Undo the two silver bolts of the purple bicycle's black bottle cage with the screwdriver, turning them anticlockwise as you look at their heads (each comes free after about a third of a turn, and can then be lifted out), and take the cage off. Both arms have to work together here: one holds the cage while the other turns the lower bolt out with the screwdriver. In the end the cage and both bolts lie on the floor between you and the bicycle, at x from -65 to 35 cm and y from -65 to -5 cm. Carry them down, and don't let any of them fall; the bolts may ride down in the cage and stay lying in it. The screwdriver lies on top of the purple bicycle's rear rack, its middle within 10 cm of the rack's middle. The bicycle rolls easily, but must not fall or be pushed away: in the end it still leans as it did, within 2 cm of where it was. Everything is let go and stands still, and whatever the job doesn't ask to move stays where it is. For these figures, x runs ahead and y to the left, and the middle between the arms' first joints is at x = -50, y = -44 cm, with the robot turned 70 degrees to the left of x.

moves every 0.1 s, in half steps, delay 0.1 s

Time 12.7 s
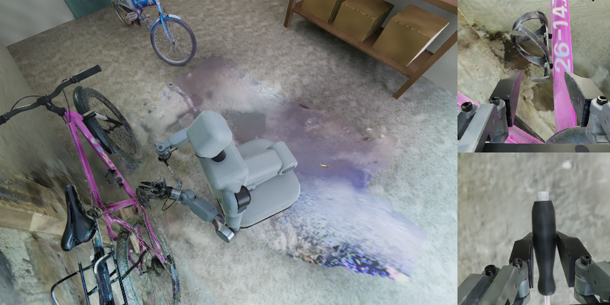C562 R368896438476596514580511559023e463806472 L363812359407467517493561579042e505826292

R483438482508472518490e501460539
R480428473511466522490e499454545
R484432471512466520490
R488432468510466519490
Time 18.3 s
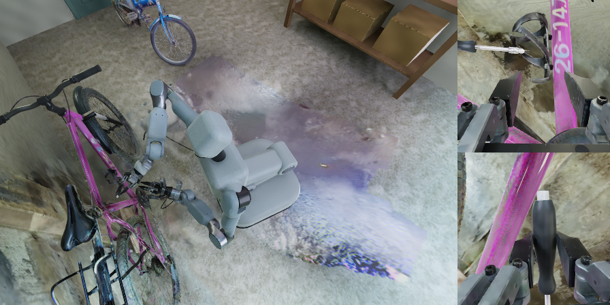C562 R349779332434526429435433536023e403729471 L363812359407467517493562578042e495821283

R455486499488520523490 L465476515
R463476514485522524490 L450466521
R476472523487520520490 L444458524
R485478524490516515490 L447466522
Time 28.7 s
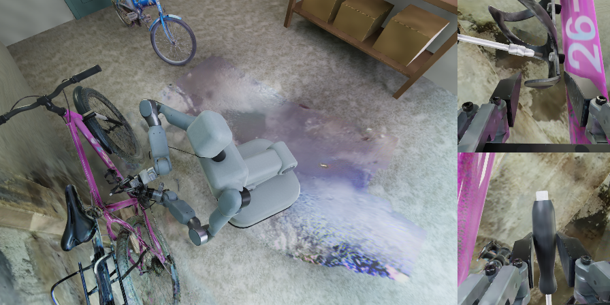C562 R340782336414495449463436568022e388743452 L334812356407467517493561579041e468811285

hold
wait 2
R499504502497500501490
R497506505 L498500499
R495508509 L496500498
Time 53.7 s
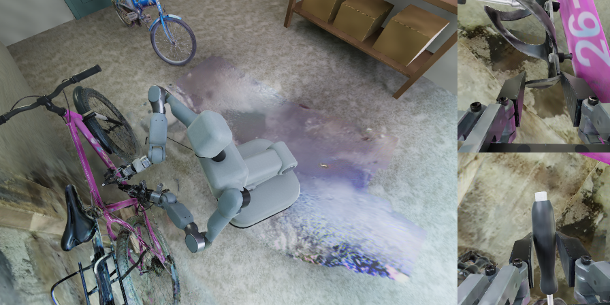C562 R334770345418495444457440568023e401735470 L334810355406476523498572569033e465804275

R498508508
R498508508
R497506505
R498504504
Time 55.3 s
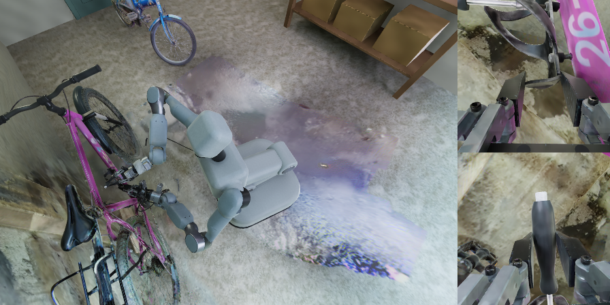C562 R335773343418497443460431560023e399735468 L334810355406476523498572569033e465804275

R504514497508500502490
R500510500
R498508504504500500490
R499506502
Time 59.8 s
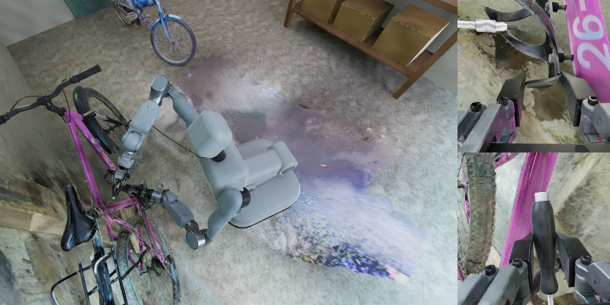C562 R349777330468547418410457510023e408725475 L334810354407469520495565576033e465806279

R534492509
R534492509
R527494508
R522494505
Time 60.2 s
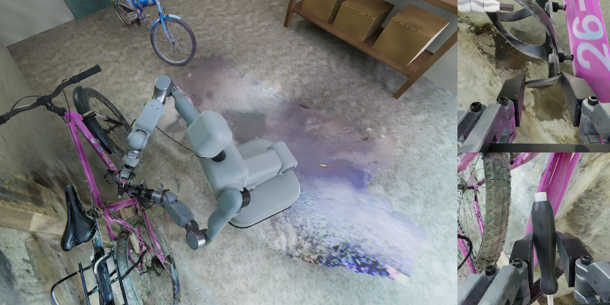C562 R356777332468547418410457510023e411727478 L334810354407469520495565576033e465806279

R516494504
R514494503
R514496503
R514496503
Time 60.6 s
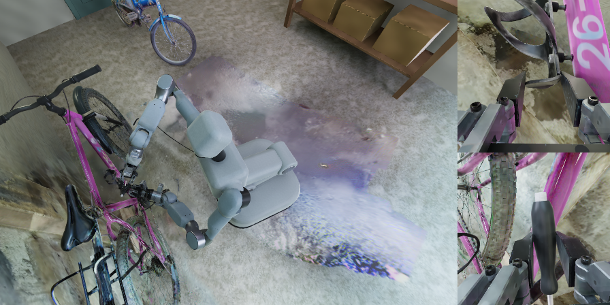C562 R359776333468547418410457510023e413728480 L334810354407469520495565576033e465806279

R514496503
R512496502
R507496499
R501496498
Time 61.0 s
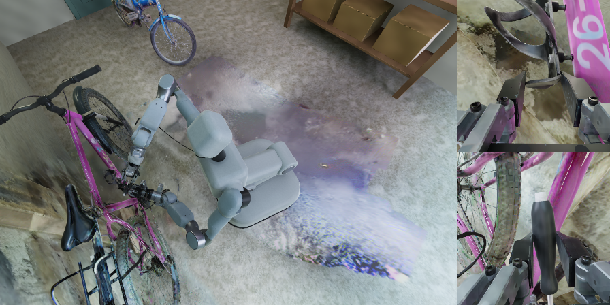C562 R361776334469547418410457510023e414729481 L334810354407469520495565576033e465806279

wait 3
R510492494502498501490 L501500498
R519488490502494501490
R540474476502484501490 L502496496
R550470470502480501490 L503494495
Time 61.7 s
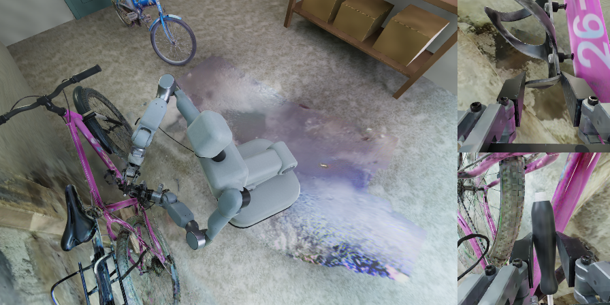C562 R364775332471548417410457506023e414729481 L334810354407470520495565576033e466806278

R537472474501486503490 L503494495
R531480480502488501490 L501494494
R533482481503488499490 L501492494
R527480483502490501490 L499494493
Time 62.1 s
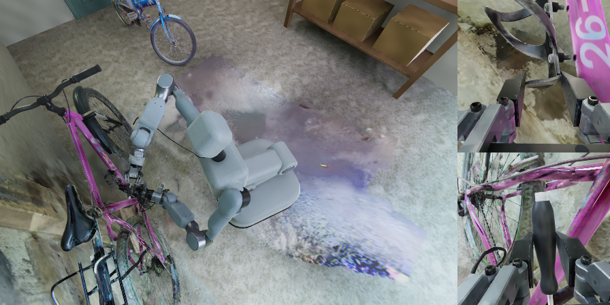C562 R372770328480549415410456496023e412726479 L335809354407470520495565576033e466806277

R521484486502492501490 L500494496
R519488490502492501490 L500494496
R513492493 L500494496
R508492493500496500490 L498494495
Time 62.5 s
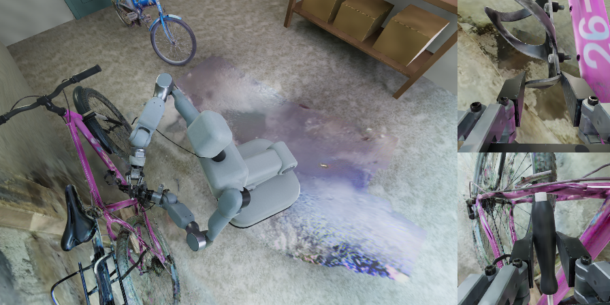C562 R376768325484550415411456490023e411724477 L335809353407470520495565576033e466806276

R511492492 L500496496
R511490492500496500490 L501494494
R511492492502494501490 L501494494
R510494494 L500494496
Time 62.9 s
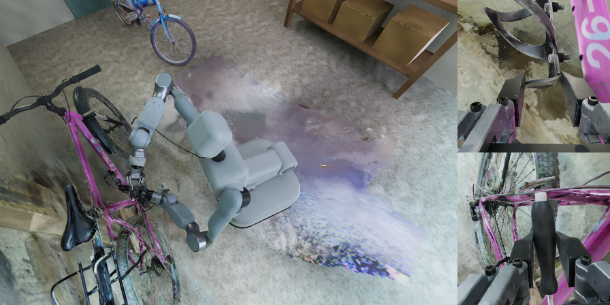C562 R378767324486551415411456488023e411723477 L335808352407470520495565576033e467806276

R504494497 L498494495
L498494495
L500496496
hold
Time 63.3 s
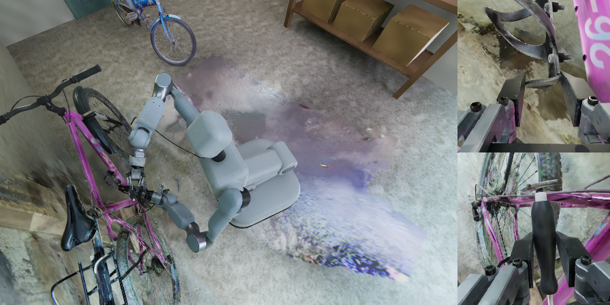C562 R379766324487551415411455487023e410722476 L335808352407470520495565576033e467805275

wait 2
R505500496 L506498501
R506500494500496500490 L513496505499500497490
R511500488502494501490 L531496514498500495490
R513502484502492501490 L545494522498502492490
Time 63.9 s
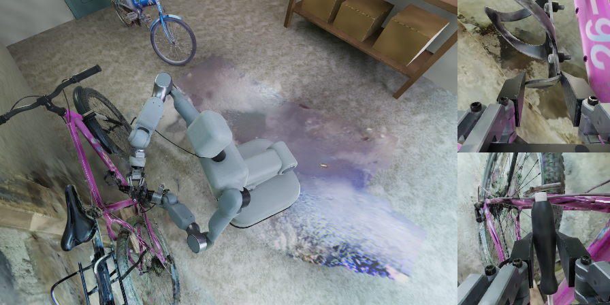C562 R380766323489551415412456485023e410721475 L337807352406471519495566575033e468805274

R521502477502490501490 L558492531498504492490
R522502476502488501490 L564488533496504491490
R525500475503486499490 L571496532497504489490
R522500476503488499490 L573500528498504487490e542510482
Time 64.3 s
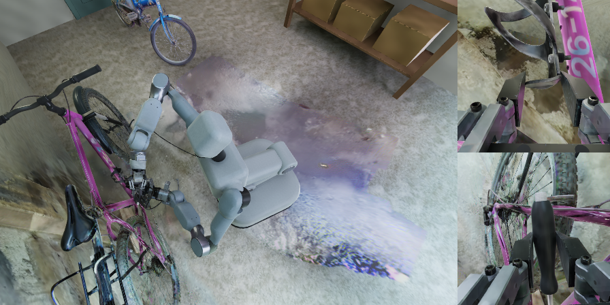C562 R385766318495552415413456477023e407718471 L348806356405478521500569573033e473805269

R520500476502490501490 L569518515496504486490e548508478
R519500478502490501490 L565528501498504487490
R513500484502492501490 L548526496497504489490
R513502484502494501490 L546534495497504489490
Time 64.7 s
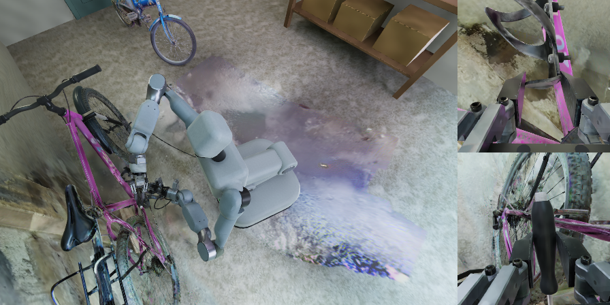C562 R389766314502554416416456470023e404715467 L361810358404488524508570570033e482806264

R516506484500494500490 L548542487497502489490
R519508481500492500490 L554554484495502488490
R509506487 L536534492498502492490
R510510485 L534532491498504492490
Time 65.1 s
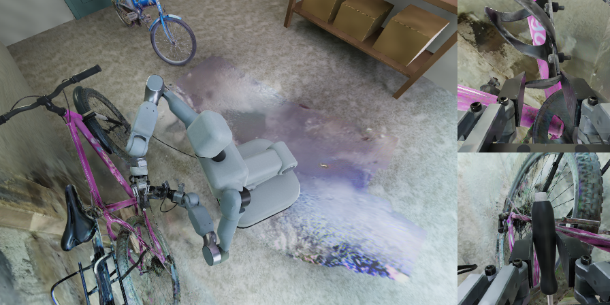C562 R393767311506554416417456466023e401714463 L370819355403496525515572568033e489804259

R516516479500498500490 L544540485496504491490
R527522476 L552554480493502487490e550494479
R518514483 L536536492496502491490e537500490
R521518482 L535534490498502492490
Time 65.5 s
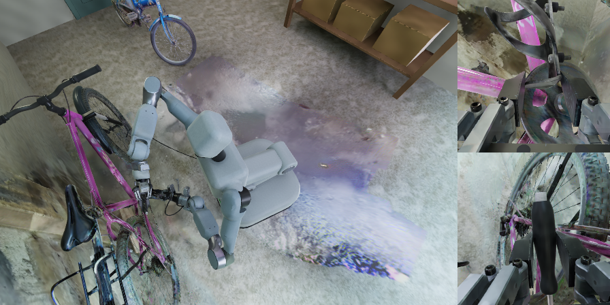C562 R396770307507555416418456465023e399713459 L378827352404503527521573565033e496803255

R525526475 L542540482496502491490
R533534472 L552552480496502486490
R523524483 L537534490498502492490
R523524483 L537534490498504492490
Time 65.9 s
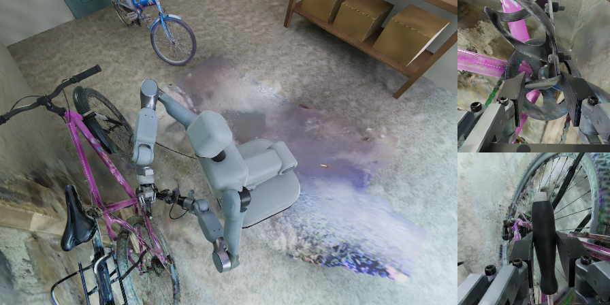C562 R401774302507554416418456465023e396712454 L386835348404511528526573563033e502800252

R525526475 L544544485497504489490
R533534472 L552554480493502487490
R521524482 L536534492496502491490
R521524482 L535534490498502492490e531494494
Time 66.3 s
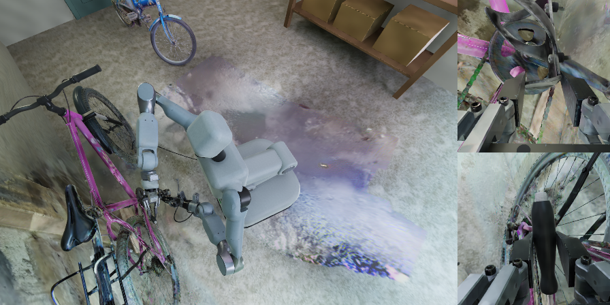C562 R405779298507554416418456465023e392712447 L394844344406518529533573560033e508797249

R524528477 L542542482496502491490e536490492
R532534474 L550556475495502488490
R523524483 L533536486498502492490
R517526486 L532540483498502492490
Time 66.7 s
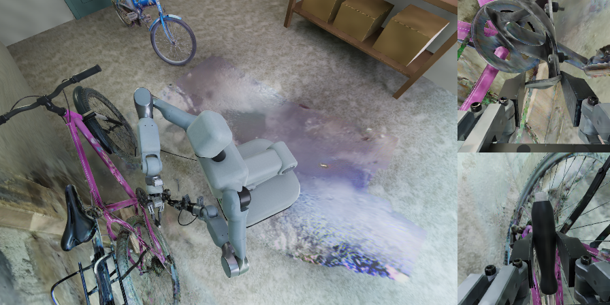C562 R410784293507555416418456465023e389713441 L402852340408525529538572558033e513795247

R516534484 L539546478496502491490
R521542482 L548560471495502488490
R513532489 L532538483498502492490
R509534491 L531540480495502493490
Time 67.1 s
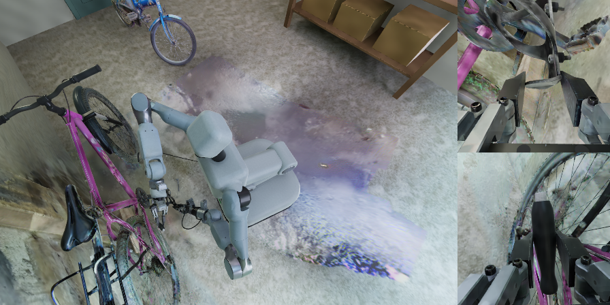C562 R414791290507555416418456464023e386716435 L409861336410532530543571556033e517792245

R506542489 L537546477496502491490
R509552491 L548560471495502488490e530490498
R505536496 L533540481497502494490e525496500
R505538496 L530540478497500494490
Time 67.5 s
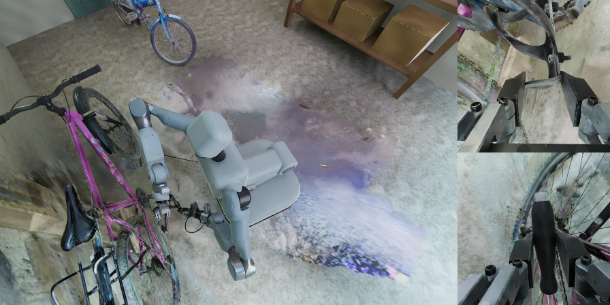C562 R415798288507555416418456464023e384719430 L417870332413538530548570553033e521790244

R505544491 L535546473496502491490
R508556493 L544556469495502488490
R505538496 L531540480497502494490
R505538496 L533540481497502494490
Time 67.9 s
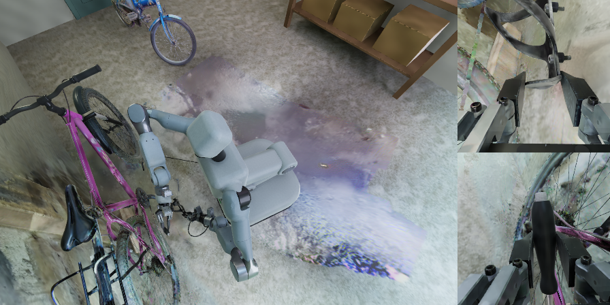C562 R416806287507555416418456464023e382724425 L423878326415543530553568551033e524788243

R504544493 L538548475496502491490
R507554495e490540481 L547558468495502488490
R505538496e492532489 L532540479498502492490
R505532496 L532540479497500494490
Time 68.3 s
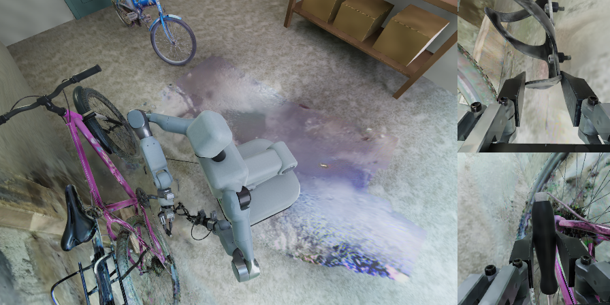C562 R418815286507555417418456464023e381729422 L430887322418549530557566549033e525787243

R504532493 L538548475496502491490e518502505
R507538495 L549560472495502488490
R504526497 L529538477497500494490
R501518498 L523540483497500494490
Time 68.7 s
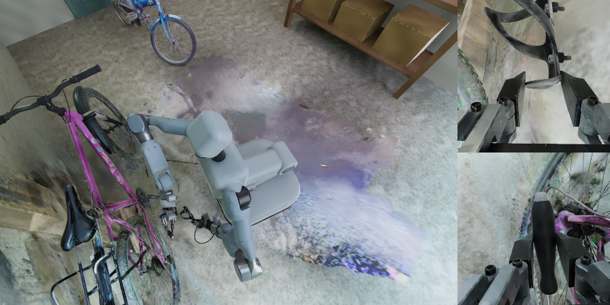C562 R419820285507555417418456464023e380734419 L437896317421554530562564546033e528787244

R499518497 L528554481497502494490
R503518499 L529552484497502494490
R503510499 L520548488
L510544499
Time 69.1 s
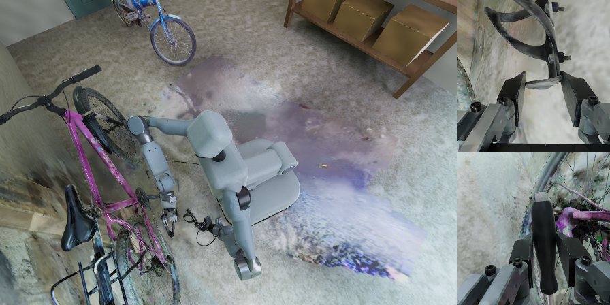C562 R419823284507555417418456464023e379735417 L441905313424558529564562545033e528789245

L508542498
L509528496
L506522497
L504522502
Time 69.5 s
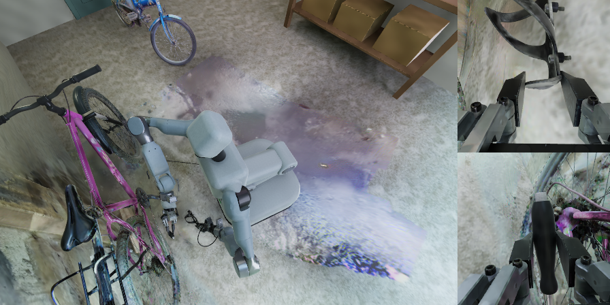C562 R419823284507555417418456465023e379736417 L442911313424558529564562545033e526793247

L504520502
L503518499
L503516499
L504512502e508508507
